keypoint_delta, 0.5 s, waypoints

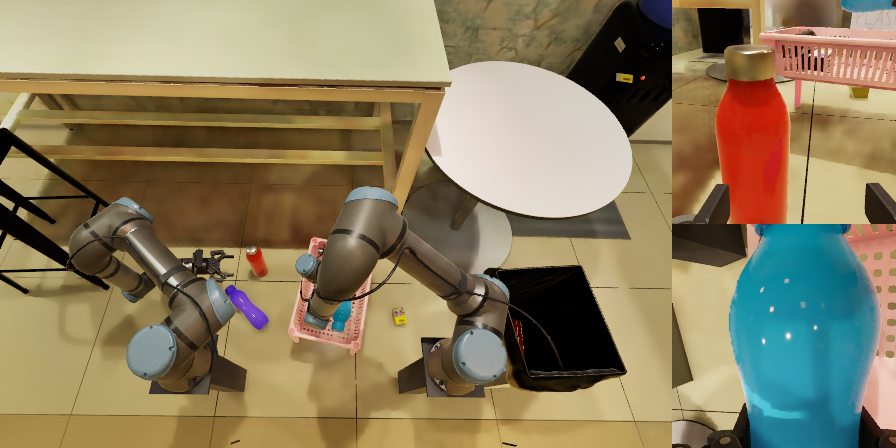R 67 1343 412, 45 89 -9, -87 46 19, 63. L -431 1492 596, 96 26 13, 14 -3 -99, 87. Camera 1691, 2 88 48, 100 -2 0

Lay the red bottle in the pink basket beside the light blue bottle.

R496503499466519508536482493 L486557523508492518490485524
